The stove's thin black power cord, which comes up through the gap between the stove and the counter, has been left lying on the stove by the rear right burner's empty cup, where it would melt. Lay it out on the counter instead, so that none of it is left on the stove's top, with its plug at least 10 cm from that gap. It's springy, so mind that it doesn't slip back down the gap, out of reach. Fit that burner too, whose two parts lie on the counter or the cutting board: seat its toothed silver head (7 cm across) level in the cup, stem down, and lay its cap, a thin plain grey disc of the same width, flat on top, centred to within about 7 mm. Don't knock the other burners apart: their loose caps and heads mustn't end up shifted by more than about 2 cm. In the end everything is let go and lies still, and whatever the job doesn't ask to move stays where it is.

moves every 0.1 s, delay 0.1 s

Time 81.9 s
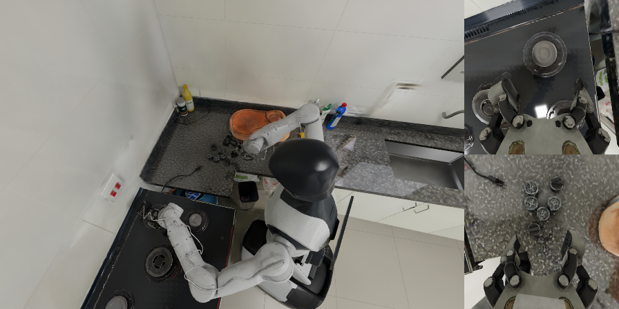C558 R497780429442577526542501591087e602696432 L394784326448582524544501590109e472737246

hold
hold
hold
hold
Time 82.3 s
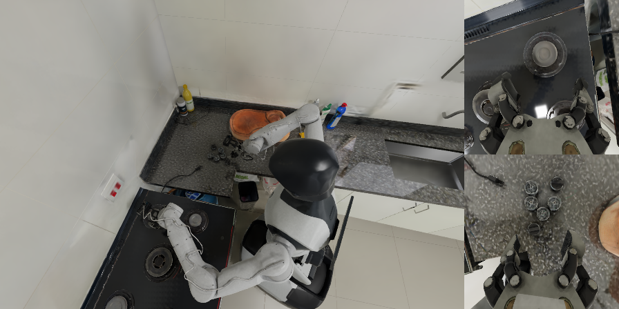C558 R497780429442577526542501591087e602696432 L394784325448582524543501590109e472736246

hold
hold
hold
hold
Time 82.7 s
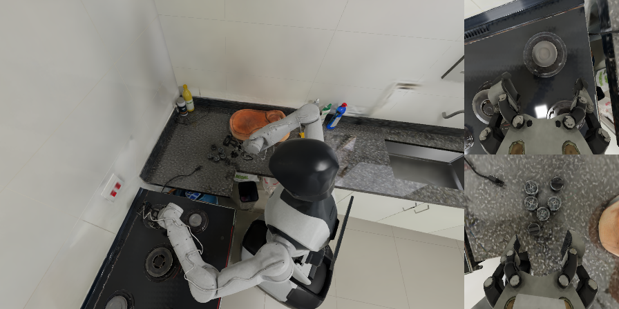C558 R497780429442577526542501591087e602696432 L394784325448582524543501590109e472736246

done
